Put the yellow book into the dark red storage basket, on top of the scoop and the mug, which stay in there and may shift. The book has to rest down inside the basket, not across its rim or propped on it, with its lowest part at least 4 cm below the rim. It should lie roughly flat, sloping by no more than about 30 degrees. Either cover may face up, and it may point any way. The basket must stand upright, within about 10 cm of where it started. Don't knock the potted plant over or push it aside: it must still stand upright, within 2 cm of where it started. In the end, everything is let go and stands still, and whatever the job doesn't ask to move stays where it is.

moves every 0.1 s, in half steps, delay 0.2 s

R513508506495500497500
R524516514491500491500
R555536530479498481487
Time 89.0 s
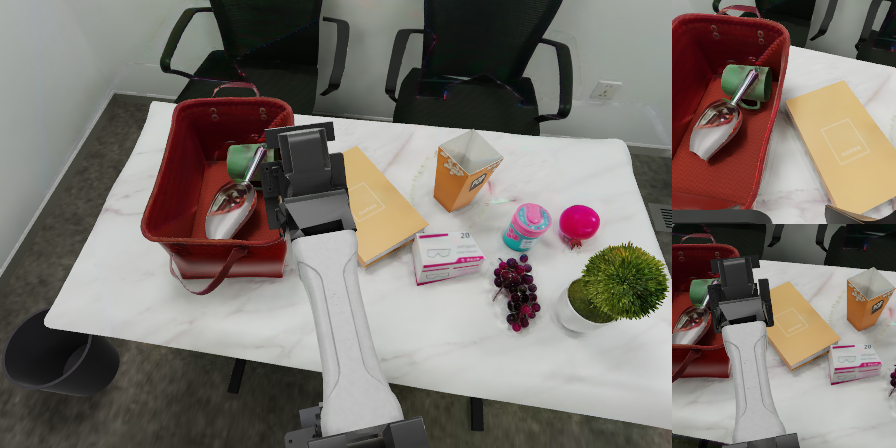C557 R488650355484567573598501520074

R583558542465498473487
R611582548454496465484
R620594544447490462493
R624596542446486462482
R627592539446486462495
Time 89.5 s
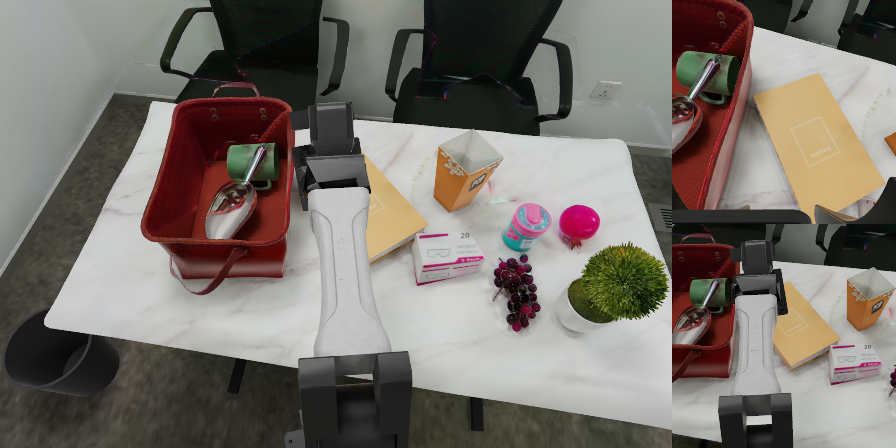C557 R504657367497578562598489518041

R631590536446484462481
R633588534445484460495
R634590532447484460482
R636590530447484462495
R629586523450484463486
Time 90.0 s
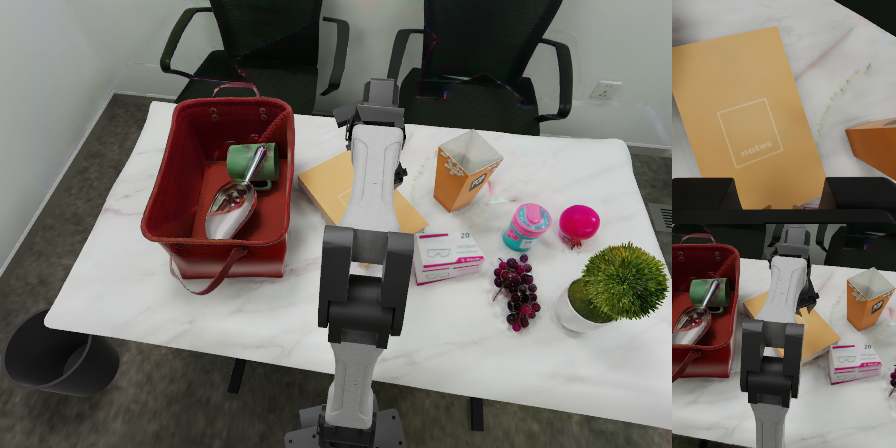C557 R530673381513591539592475528021

R624580519452486465500
R596562503459488472491
R570548495466488479500
R538530482474492486500
R519520481481494493500
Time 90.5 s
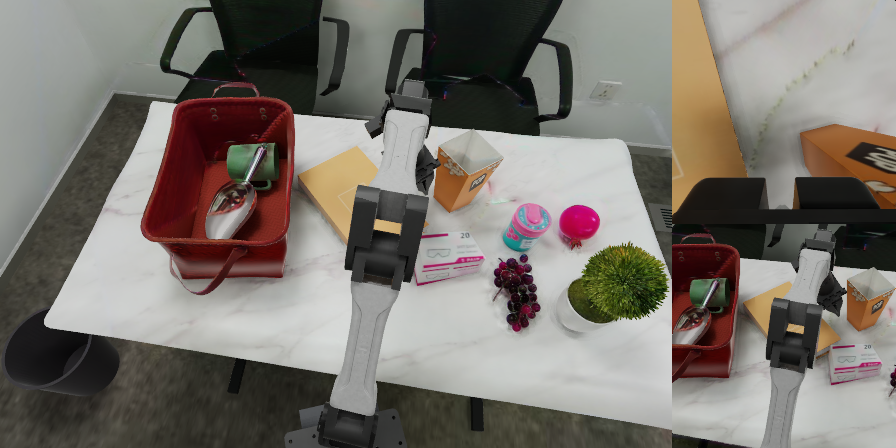C557 R551686390529593522584464540000

R509518478483496497500
R507520481486498498500
R505520481486498498500
R505520483488500500500
R504520485488500500500
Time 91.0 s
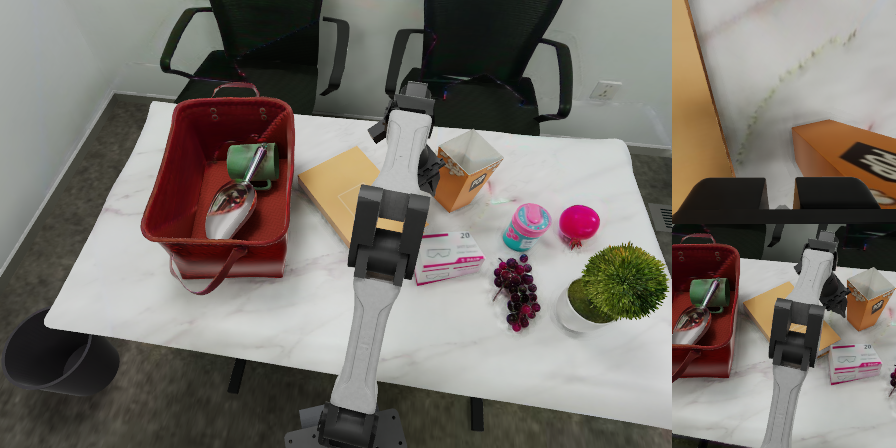C557 R553685389532593519582463543000

R502516490492500501500
R503508493
R504500497
hold
hold
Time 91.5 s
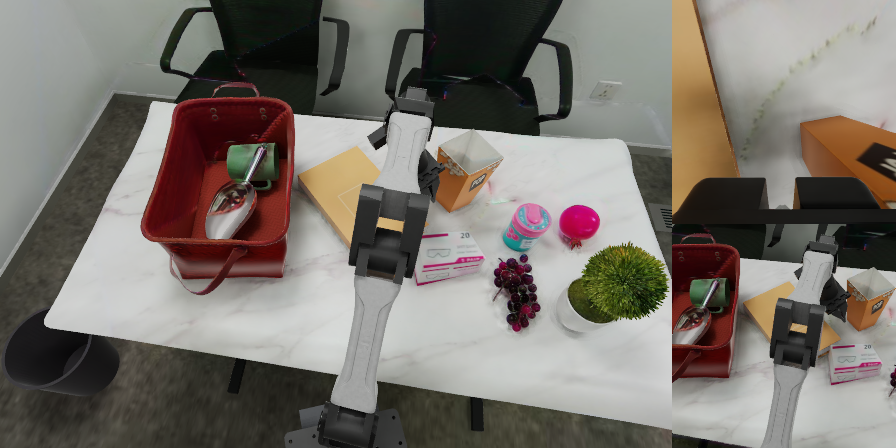C557 R554688387532594514582465545000

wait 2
R498508502
R500516502
R500540502
R503560504
R503564508
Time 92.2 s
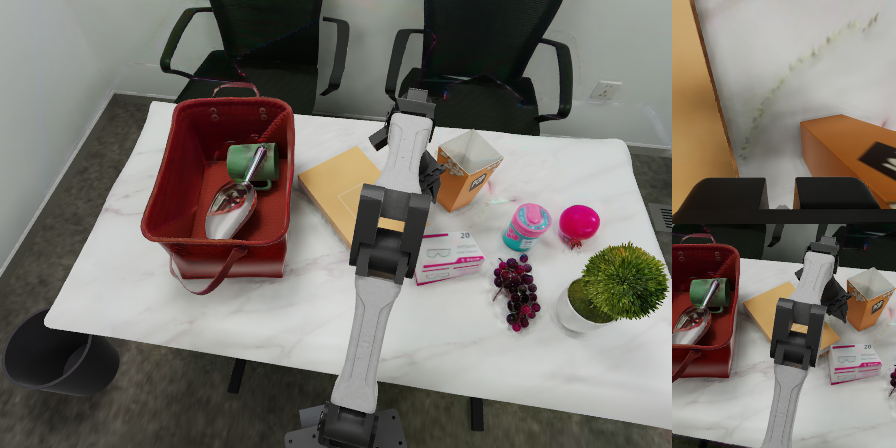C557 R554690387532594513582466545000

R504556514506500499500
R498536512508502499500
R489526506508502499500
R474516492507510503500
R463504485507516505500
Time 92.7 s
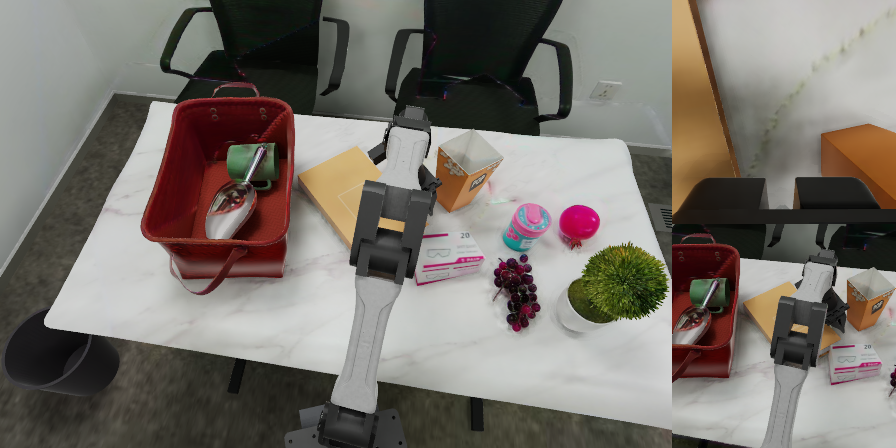C557 R554700386531594512582467546000

R454496477508524511500
R442496468506528515500
R435496461507530517500
R431494458505530517500
R430494456505530519500
